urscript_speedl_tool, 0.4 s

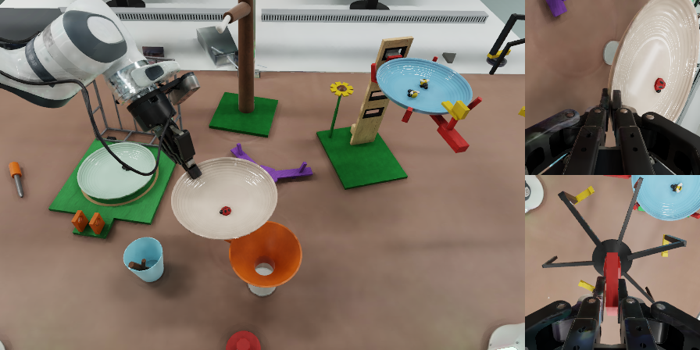R 552 146 544, 0 100 0, -37 0 93, 11. L -124 523 448, 53 70 -48, 51 -71 -48, 3. Camera 728, 2 76 65, 100 -3 0

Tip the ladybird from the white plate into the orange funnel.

speedl(in_tool([0.000, 0.000, 0.000, 0.00, 0.00, 0.00]), a=5) # right
rq_move(255) # right
speedl(in_tool([-0.001, 0.001, 0.000, 0.00, 0.00, 0.00]), a=5) # left
rq_move(254) # left
